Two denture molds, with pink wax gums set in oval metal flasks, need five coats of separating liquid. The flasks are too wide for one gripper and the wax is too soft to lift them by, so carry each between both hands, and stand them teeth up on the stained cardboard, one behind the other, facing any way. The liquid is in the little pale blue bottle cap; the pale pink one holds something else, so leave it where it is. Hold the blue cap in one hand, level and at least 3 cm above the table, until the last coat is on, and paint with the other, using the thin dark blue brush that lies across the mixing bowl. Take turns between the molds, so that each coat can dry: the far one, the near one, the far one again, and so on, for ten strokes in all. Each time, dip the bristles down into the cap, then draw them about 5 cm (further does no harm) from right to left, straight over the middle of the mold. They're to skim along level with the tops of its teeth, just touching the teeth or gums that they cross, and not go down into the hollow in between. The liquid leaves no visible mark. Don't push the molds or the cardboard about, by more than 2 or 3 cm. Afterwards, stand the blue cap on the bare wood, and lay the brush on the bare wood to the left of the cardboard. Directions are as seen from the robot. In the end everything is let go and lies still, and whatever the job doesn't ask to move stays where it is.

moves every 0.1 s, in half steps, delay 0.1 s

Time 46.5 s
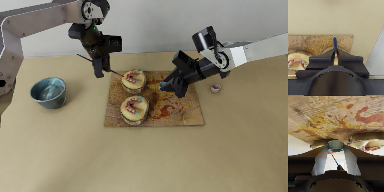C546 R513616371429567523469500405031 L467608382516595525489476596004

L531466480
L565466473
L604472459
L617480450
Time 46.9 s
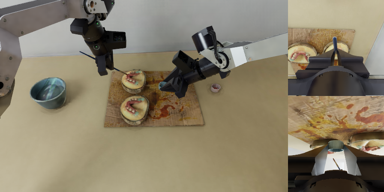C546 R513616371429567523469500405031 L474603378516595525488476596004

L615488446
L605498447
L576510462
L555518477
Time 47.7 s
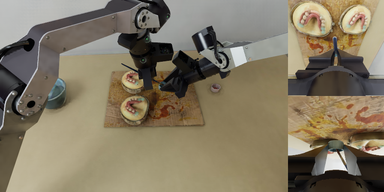C546 R513616371429567523469500405031 L503605366517595526489476596004

L500504500
hold
hold
L490470499
L478438499
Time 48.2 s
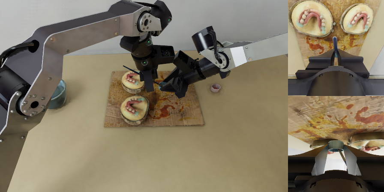C546 R513616371429567523469500405031 L503606366517595525490477597004

L469440482
L462456468
L459498438
L460526422
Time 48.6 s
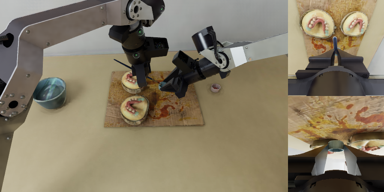C546 R513616371429567523469500405031 L497599361517595526489476596004

L454536430
L453534442
L454524466
L455516484
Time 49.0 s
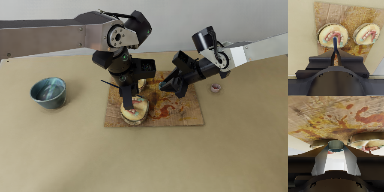C546 R513616371429567523469500405031 L490606350516595525490476597004

L456508496
L458504496
L460500496
L460498496
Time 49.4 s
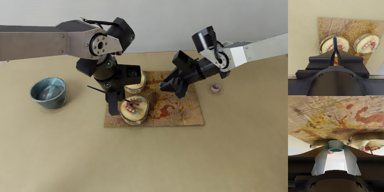C546 R513616371429567523469500405031 L481609349516595525489476597004

L458498496
L456498498
L456496498
L458494498
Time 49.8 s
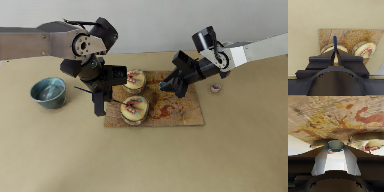C546 R513616371429567523469500405031 L473609348516595525490476597004

L476482501
L492470504
L531466518
L564466533
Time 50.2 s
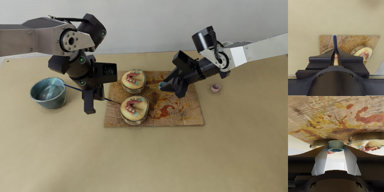C546 R513616371429567523469500405031 L468606349516596525489477597004

L598478549
L611488556
L611500562
L601508561
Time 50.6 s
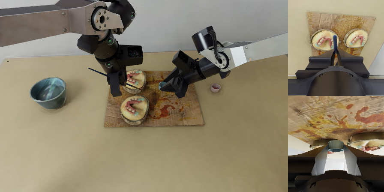C546 R513616371429567523469500405031 L486600358517595526489475596004

L576520546
L558528531
L541538514
L534544506
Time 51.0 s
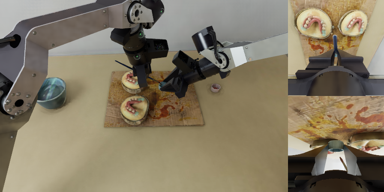C546 R513616371429567523469500405031 L500602365517595526489476596004

L518530501
L508512500
hold
hold
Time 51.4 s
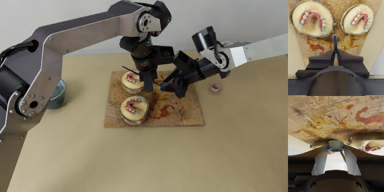C546 R513616371429567523469500405031 L503607366517595525490476597004

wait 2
L490480499
L478458499
L467464518
L458476542
L451508564
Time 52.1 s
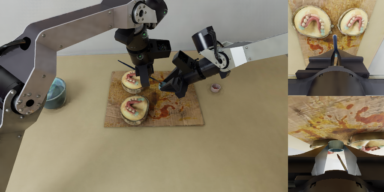C546 R513616371429567523469500405031 L499602368516595526490476596004

L450534574
L451540564
L454536546
L459520522
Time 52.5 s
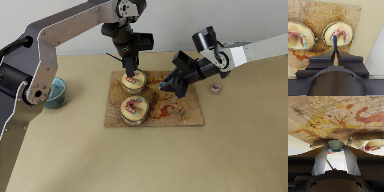C546 R513616371429567523469500405031 L489606380516595526489475596004

L462506508
L460502500
L460502496
L458500496
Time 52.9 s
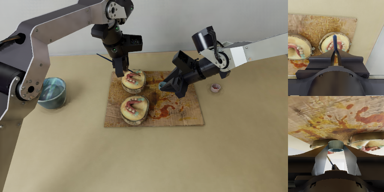C546 R513616371429567523469500405031 L482609383516595525489476596004

L458498496
L458496496
L456498496
L458496496
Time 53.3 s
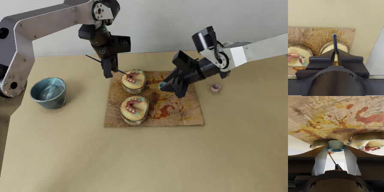C546 R513616371429567523469500405031 L473609382516595526489476596004

L458492496
L474478493
L490468491
L531464480
